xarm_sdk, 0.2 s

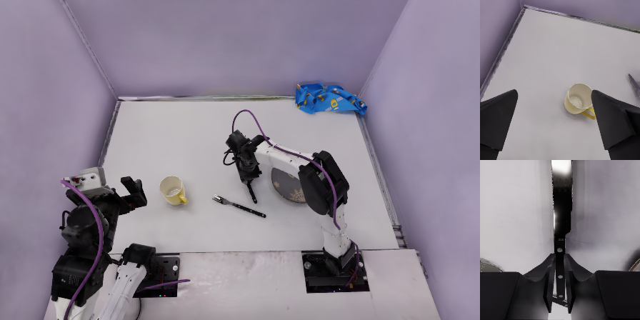R 309 -29 30, 23 8 -97, 29 -96 -1, 13. L 164 326 292, 97 13 -21, 16 -98 13, 91. Camera -152 15 936, 52 -2 -85, -2 -100 1
right.set_servo_cartesian([309.3, -29.0, 29.6, -179.7, -14.2, 16.9])
right.set_gripper_position(117)
left.set_servo_cartesian([163.9, 325.7, 291.7, 147.1, -75.7, 41.1])
left.set_gripper_position(845)

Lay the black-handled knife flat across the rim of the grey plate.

right.set_servo_cartesian([310.5, -56.3, 82.5, -180.3, -13.8, 15.6])
right.set_gripper_position(0)
left.set_servo_cartesian([163.9, 325.7, 291.8, 146.9, -75.7, 41.3])
